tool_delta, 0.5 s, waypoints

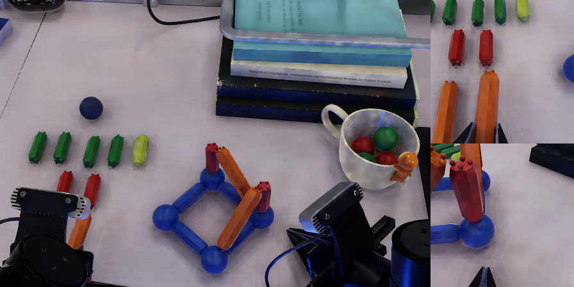R 98 591 341, -61 38 70, 75 1 66, 0. L -166 570 307, 9 61 78, 99 4 -14, 17. Camera 609, 0 77 64, 100 0 0

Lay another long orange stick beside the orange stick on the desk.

R500500500500500500500 L477493515505504492483
